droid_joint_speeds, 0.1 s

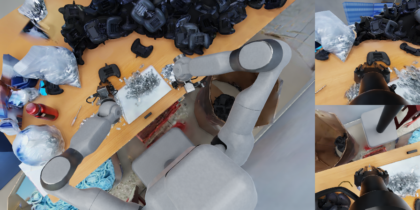R joints 83 49 -147 116 -9 25 -29, 349 -314 747, 0 0 -100, 27 96 0, 18. L joints 149 68 -89 -90 -120 -2 -40, 656 -19 743, 73 -25 -64, -32 -95 0, 30. Camera 173 -7 1906, 15 -13 -98, -65 -76 0

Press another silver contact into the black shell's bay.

[-0.04, 0.00, 0.02, -0.02, -0.01, -0.01, 0.01, 0.80, 0.00, 0.00, 0.00, 0.00, 0.00, 0.00, 0.00, 0.77]
